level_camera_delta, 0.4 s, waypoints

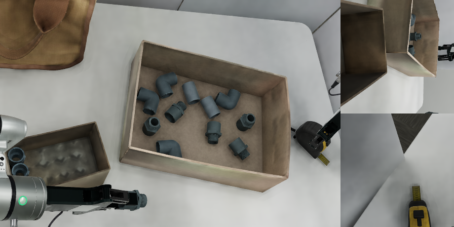R 557 769 341, 19 98 0, -69 13 -72, 58. L 143 709 162, 91 40 12, 40 -92 5, 24. Camera 855, 27 88 39, 96 -29 0

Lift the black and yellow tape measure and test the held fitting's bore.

R504540502500499500501 L500500499500500500476
